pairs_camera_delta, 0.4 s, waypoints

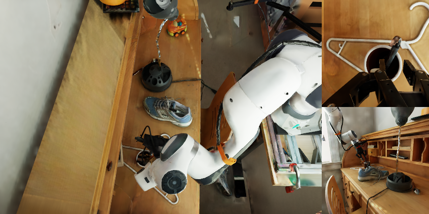R -42 210 930, -23 2 97, 95 23 22, 30. Camera 1052, -2 -44 -90

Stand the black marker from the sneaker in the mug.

position x=+29 y=-40 z=-51 rotation rx=-6.6 ry=+3.5 rz=+8.8 grip=+1
